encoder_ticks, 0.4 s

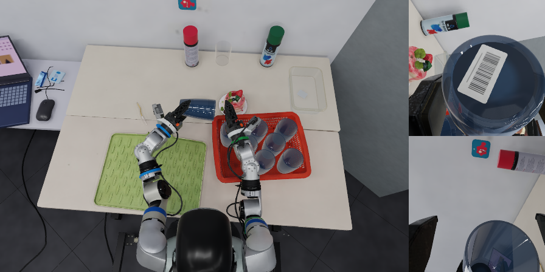R joints -48 -5 -9 12 92 17 -18, 465 -65 227, 94 33 11, 15 -9 -98, 81. L joints -67 11 42 43 -66 61 2, 475 71 215, 78 -63 6, -14 -9 99, 64. Camera 20 8 1015, 39 0 -92, 2 -100 0
1503,1987,1946,2184,3098,2238,1840,81,1288,2171,2529,2534,1301,2743,2074,64

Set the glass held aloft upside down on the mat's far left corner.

1635,1839,1924,1982,3119,2393,1746,82,1321,2343,2407,2536,1394,2814,1945,48
